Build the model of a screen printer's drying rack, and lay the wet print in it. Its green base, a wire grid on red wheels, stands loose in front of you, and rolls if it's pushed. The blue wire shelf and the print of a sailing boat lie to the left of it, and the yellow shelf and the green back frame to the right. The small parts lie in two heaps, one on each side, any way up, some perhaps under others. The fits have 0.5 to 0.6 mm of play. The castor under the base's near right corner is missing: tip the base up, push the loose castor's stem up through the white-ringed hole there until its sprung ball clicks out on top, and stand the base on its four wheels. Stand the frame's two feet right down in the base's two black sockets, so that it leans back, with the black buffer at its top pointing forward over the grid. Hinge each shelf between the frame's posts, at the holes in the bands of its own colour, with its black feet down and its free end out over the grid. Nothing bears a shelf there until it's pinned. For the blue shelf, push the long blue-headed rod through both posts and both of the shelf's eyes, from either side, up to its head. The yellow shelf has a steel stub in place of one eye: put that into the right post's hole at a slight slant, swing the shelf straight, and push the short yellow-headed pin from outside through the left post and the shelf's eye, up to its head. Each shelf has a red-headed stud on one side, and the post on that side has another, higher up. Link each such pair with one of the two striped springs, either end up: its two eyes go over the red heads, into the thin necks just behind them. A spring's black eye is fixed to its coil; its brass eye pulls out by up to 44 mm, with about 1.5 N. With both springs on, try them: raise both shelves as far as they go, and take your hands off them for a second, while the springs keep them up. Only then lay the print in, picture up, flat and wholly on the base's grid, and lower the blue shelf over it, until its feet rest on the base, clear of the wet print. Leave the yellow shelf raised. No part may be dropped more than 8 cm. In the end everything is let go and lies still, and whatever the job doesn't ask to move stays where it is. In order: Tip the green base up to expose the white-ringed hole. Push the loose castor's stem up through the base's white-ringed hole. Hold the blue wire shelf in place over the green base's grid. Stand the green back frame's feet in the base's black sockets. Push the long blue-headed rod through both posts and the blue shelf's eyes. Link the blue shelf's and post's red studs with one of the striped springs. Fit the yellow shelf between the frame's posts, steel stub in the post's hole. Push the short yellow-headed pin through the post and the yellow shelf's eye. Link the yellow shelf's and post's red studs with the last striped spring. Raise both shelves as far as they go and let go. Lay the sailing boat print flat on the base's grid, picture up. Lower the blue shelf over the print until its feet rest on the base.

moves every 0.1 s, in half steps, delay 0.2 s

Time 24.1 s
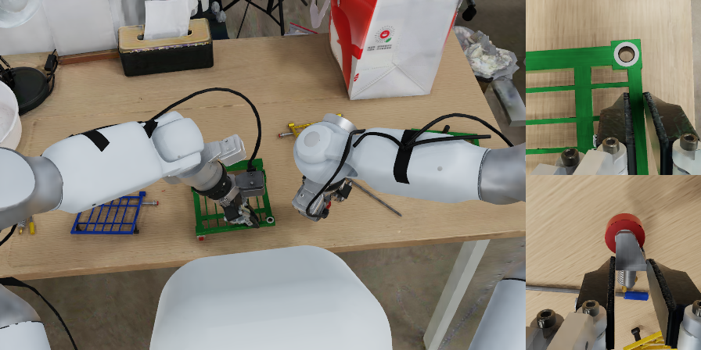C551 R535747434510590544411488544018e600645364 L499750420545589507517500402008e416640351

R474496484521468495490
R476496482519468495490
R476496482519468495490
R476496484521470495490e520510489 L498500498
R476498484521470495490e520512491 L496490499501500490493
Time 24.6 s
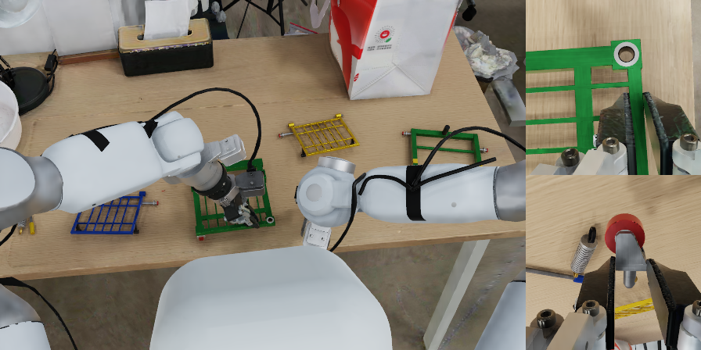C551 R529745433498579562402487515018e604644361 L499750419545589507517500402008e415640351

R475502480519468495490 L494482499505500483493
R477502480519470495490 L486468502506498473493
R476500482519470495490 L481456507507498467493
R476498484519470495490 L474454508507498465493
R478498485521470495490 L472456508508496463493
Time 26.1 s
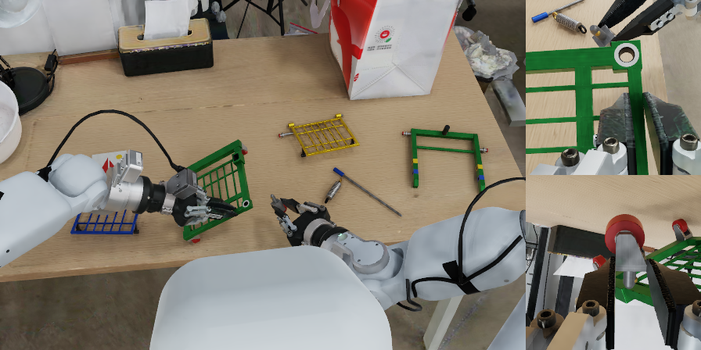C551 R508738425447539575423515438018e612646356 L489735417587547514517499401008e387658334

R487500494519474495490e515522492 L497492510
R489502494515480496490 L497492508
R490500499515482496490 L499494506
R494502497507490497490 L499494504
R494502497507490497490e513518492 L502494502
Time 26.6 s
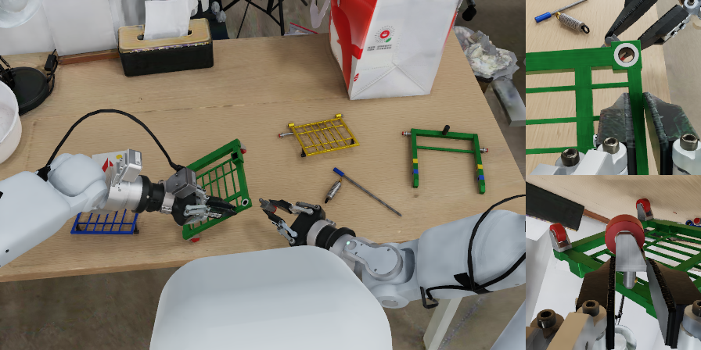C551 R502737423429529565443531424018e614649355 L489734417587547515518499402008e387658334

R487498494510486498490e515522492 L502496502
R492498499512486498490
R492500497508486499490
R498502500504494499490
R500504502e507510497
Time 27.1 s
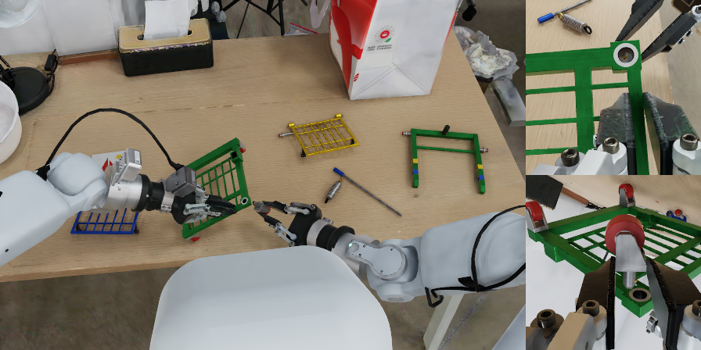C551 R500736422423526559452539421018e615651355 L489734418587547515518499402008e387658334

Re507510495
hold
hold
hold
hold
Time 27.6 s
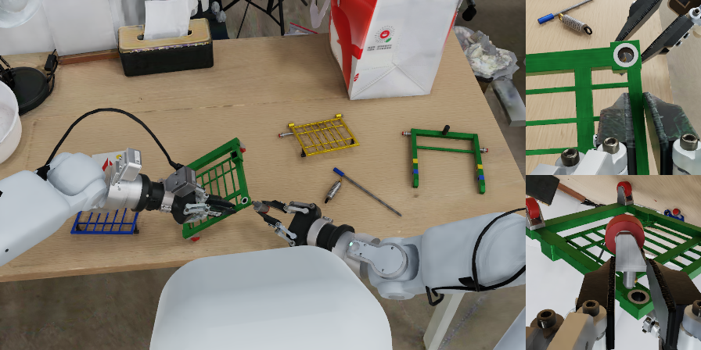C551 R499737422422525557455540421018e616653354 L489734418587547515518500402008e387658334

R495500495497498504490
R489498492495496505490
R493498495497498506490
R496496499e513520492
R496498499e516522488
R498496502
R496494499
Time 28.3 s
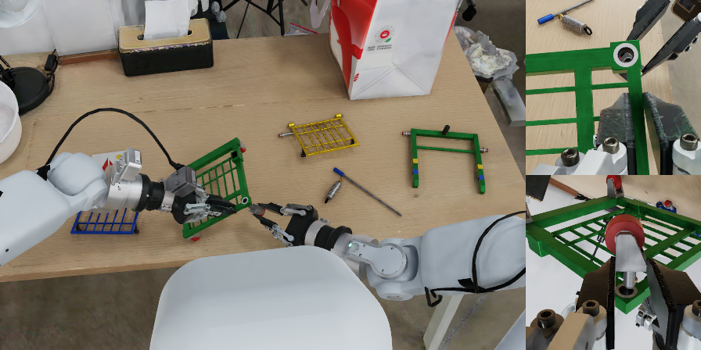C551 R497736420420524555455538419018e616654354 L489734418587547515518500402008e387658334

R494490499
R492486499
R490482499e509506491
R490482499e509508491
R492488499
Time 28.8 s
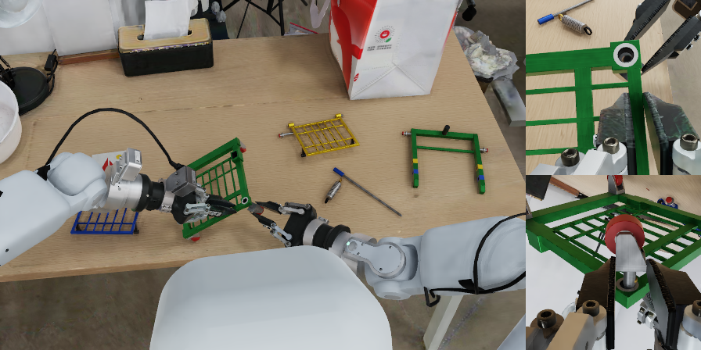C551 R496735420420524556455537419018e618655353 L489734418587547515518500402008e387658334

R492490499
R492488497
R492488497
R492486499
R490486499
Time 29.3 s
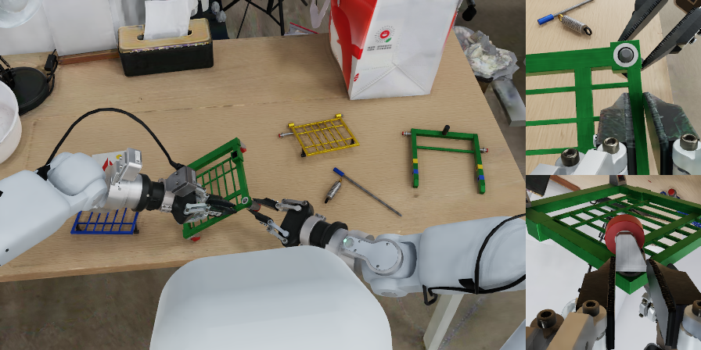C551 R495732420420524556455537419018e619656352 L489734418587547515518500402008e387658334

R490484499
R490486499
R490486497
R490486497
R490486497
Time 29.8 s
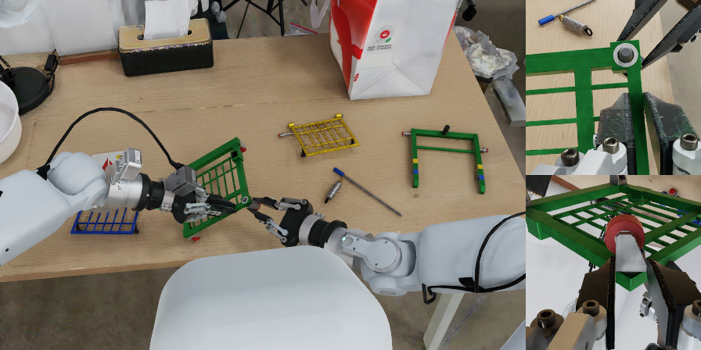C551 R495732420421525556454537419018e619655352 L489733418587547515518500402008e387658334

R490488497
R490488497
R492490497
R492490497
R497494495499498504514
R503500494499498504511
R518502489500498502510 L500504498
R534504487 L498506498
R555504482 L498506498
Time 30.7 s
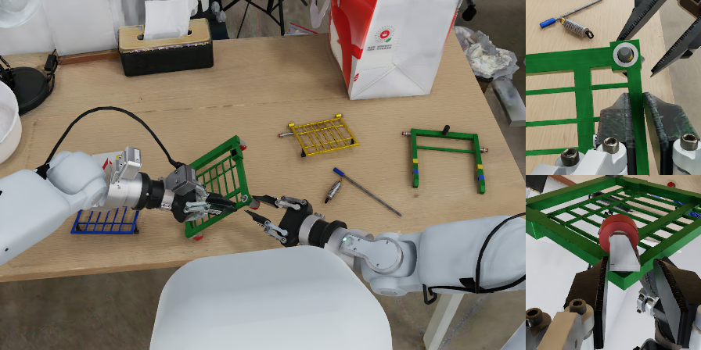C551 R495730419420523555455537419027e620656350 L489733418587547516518500402008e387658334

R570500478 L498504498
R576490477e564510411 L502508498499500504493
R576484477e566516401 L506510501501500508493
R561490487 L506506501501500508493
R533500499 L510514501500500516493
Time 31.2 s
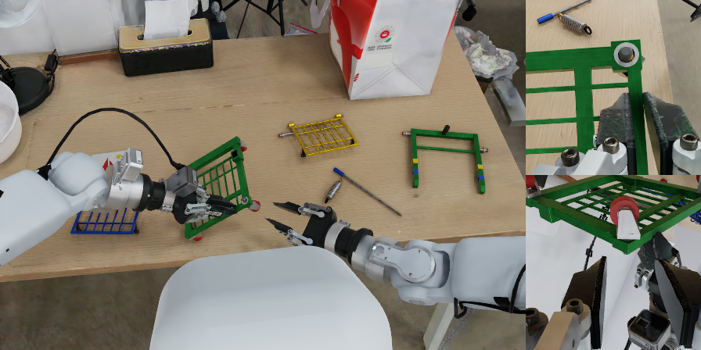C551 R506727412419523554456537418028e630656338 L489734418586548516518500402008e388657334

R516510502 L518522503498500524493
R510512501 L526526502497500530493
R510514501 L526528502497502532493
R510514501 L526528502497502534493
R510514503 L524526504495502532493
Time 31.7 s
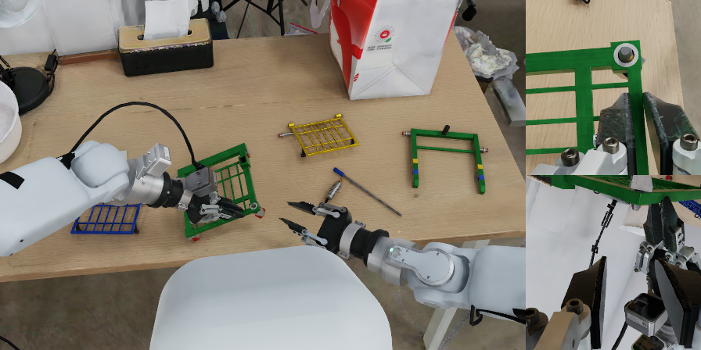C551 R511725411419522555455537419028e635657329 L493740419575564515519501402008e392652338

R508510503 L518512501497502520493e531490521
R506508503 L516508502500502516493e524496518
R504506503 L514510504500502514493
R504504503 L516510504498502514493
L511504506498502512493
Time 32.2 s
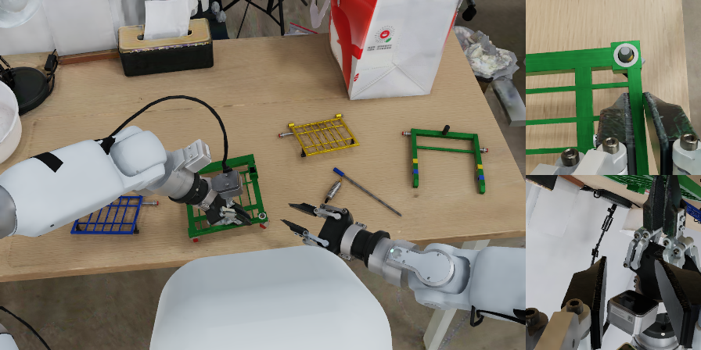C551 R512726411420523555455537419028e635657329 L496746419559580512518501402008e401647344

L510504503499502510493
L508506503500500510493
L508508503500500512493
L508504503499502510493
L506504501
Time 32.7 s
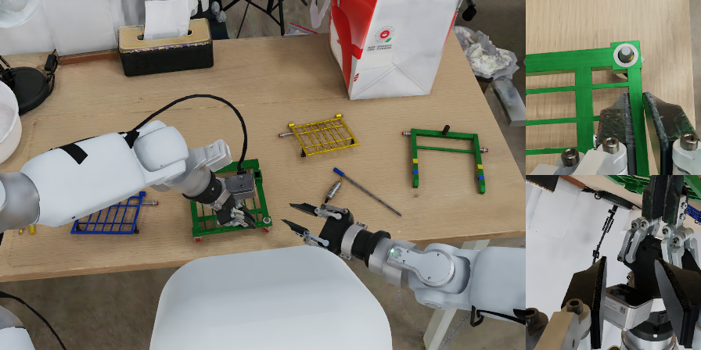C551 R512727412420523555455537419028e635657329 L498750419551585511518501402008e407646348

L500504498
L499504496
L499504496
L499504496
L499502496
L499502496
L498504498
L500502498
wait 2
R513502506487510504500 L498496498500500500515
R528504512474518508500 L496490497500500500515
R530498513472520512500 L486474496500498500513
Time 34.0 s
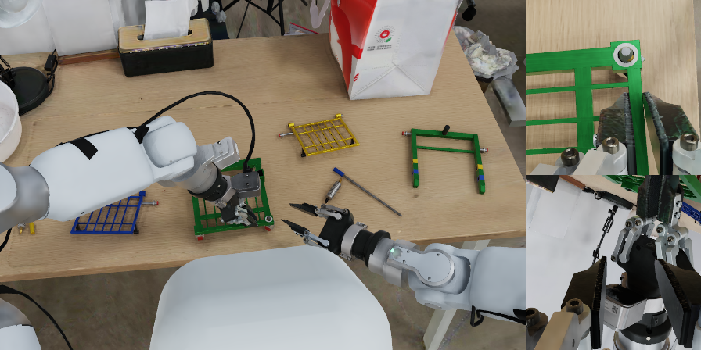C551 R512727412420523555455537419028e635657329 L499750420548587510517502401008e410644350

R530492517474522512500 L475458504
R530494517472520510500 L461454506502488498500
R530492515472520510500 L452460507503480496500
R532490519474522512500 L444474508505470497516
R530492517474522512500 L440484509505464497516e452480456
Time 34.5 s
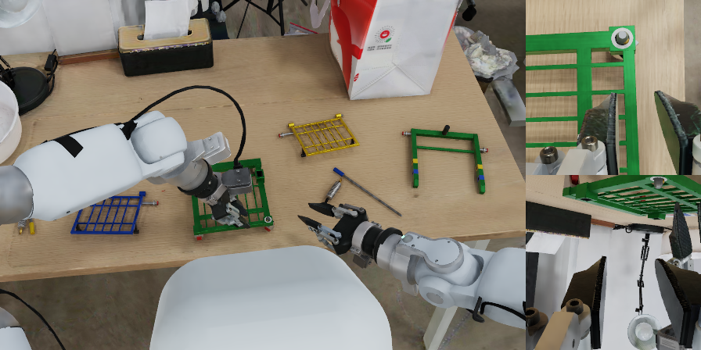C551 R522730416430535562436508424028e638658323 L493745418546588511521501402022e406641345

R530494517476522513500 L441488505503464494540e456480457
R530492519478522515500 L434490508505462497540
R532494519477522517500 L434492508505462497540
R535494522478524515500 L437494505503464494526
R537496522478526515500 L438492507503462494514e470484461
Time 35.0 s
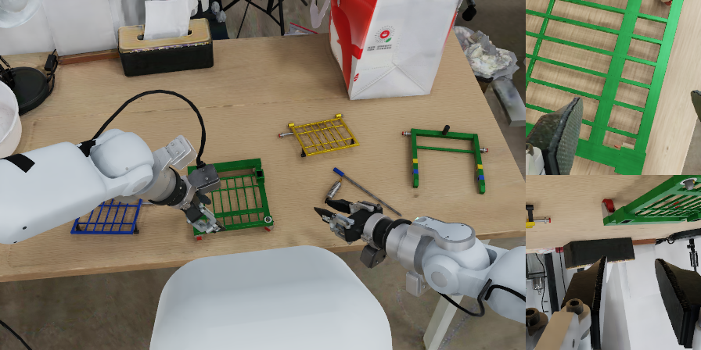C551 R530731419438543566423482439028e640659318 L478743419542587528550503414069e395638336

R533494521478524515500 L436492507503462496505e477478462
R535496522478524515500 L434490506504462499500
R537494524480526515500 L434492508505462497500
R537496522479526517500 L437494505503462496500
R535498522479526517500 L436494507503462496500e484488471
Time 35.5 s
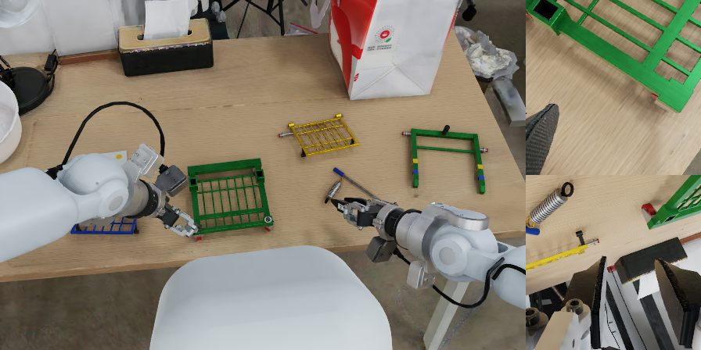C551 R538733423446550568416461462028e641660315 L464743420533585541574503432088e387637327

R537498524481528517500 L438492507505464495500e488484474
R535496522483528518500e503512492 L434492506505464497500
R535496522483526518500e503512492 L432494506503462496500
R538502518481526517500 L436494507503462496500
R539504520481528517500 L436494507505462497500
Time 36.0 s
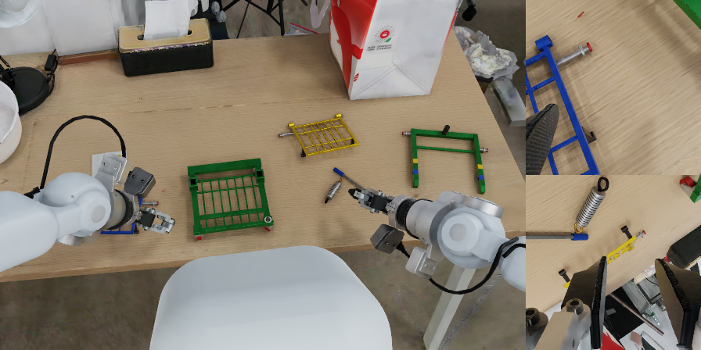C551 R548734427454556570419441494028e641661314 L446744421519583552593502463088e382637320

R537500522481528517500 L437494505505462497500
R537498522483528518500 L435496504503462496500
R535496523485528518500 L437498505503462496500
R522496515492518511500 L461498504502478498500
R522496515492518511500 L488498502500492498500
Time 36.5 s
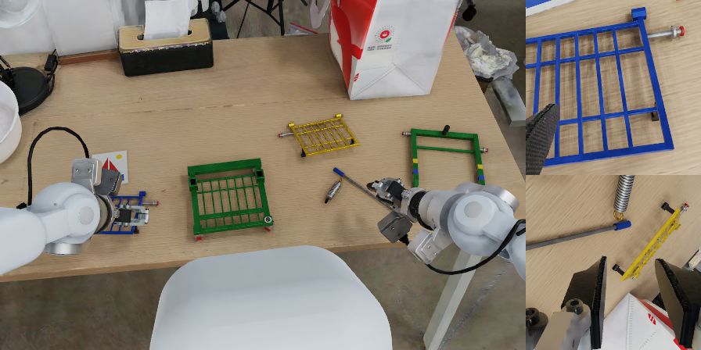C551 R557736431462561569433430525028e641662313 L430743422502582558600500495088e379639315

R528498516487524516500 L498496502
R522496515493516509500 L497496504
R520496513493514509500 L497496504
R521498511490518513500 L497496504
R524496516492518511500 L498496502
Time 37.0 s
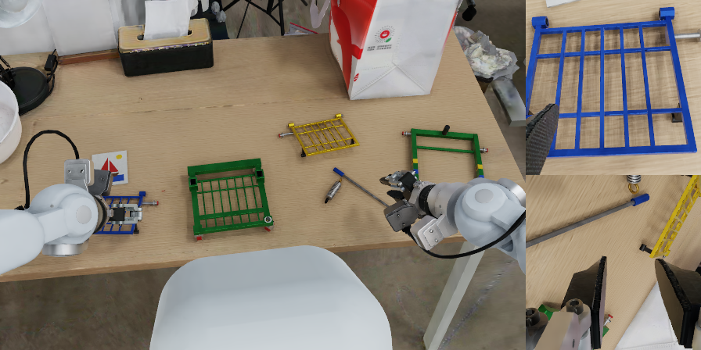C551 R562736434466563570445427540028e641661314 L427744422499581558600500501088e378640315

R513496510497510506500 L498498502
R511496510497508504500
R511498508495510505500
R513498510495512507500
R513498508495512507500
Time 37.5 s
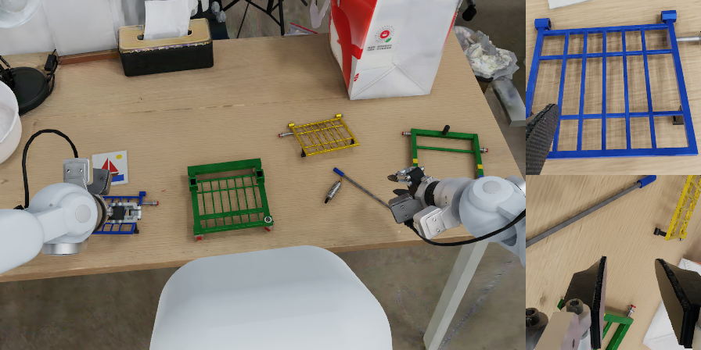C551 R566737435469565569457426551028e641661314 L427743422499581558600499502088e378640315

R515498508495510507500
R509498507497506504500
R503498505
hold
hold
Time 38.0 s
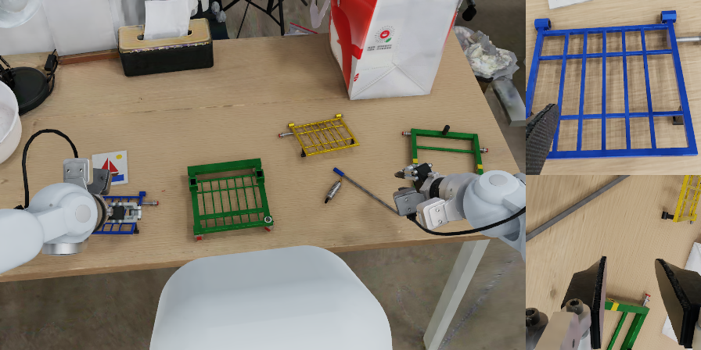C551 R569737437471567569466426558028e641661314 L427743422499581558600499502088e378640315

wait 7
R515502508493514509500 L500498502
R528502514487526516500 L499496504500502500500
R539502522487530518500 L499498504
R539504520487530520500 L500496502
R541506520487532518500
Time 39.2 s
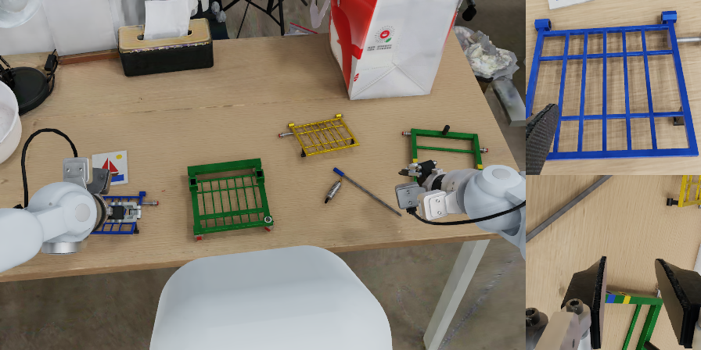C551 R572737438474569568479427566028e641661316 L427743422500581558600499502088e378640315

R541504520487532518500
R537502520489530519500
R541502522491532519500
R541504520491532519500
R541506520489532519500
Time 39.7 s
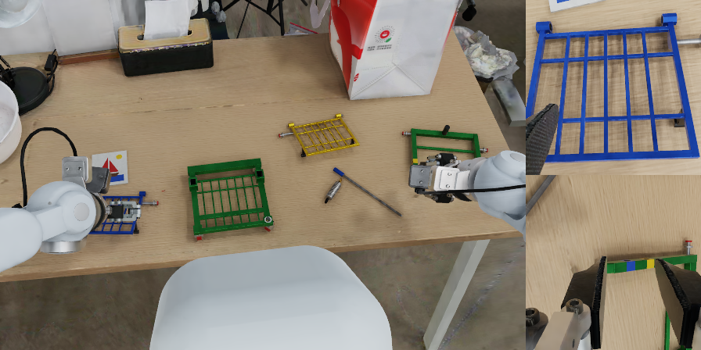C551 R580739442480573566512435575028e640660318 L427743423500581558600499502088e378640315

R541504520489532519500
R541504520491532517500
R541504520491534517500
R541506520489534517500
R539504520491532517500
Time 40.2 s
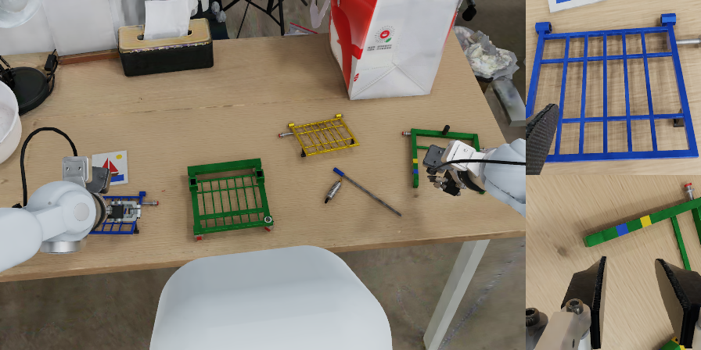C551 R589740446485576563544448573028e639660320 L427743423500581558600499501088e378640314

R541504520493534517500
R544504519491534517500
R541504520491534517500
R541504522494534515500
R542506518494534515500
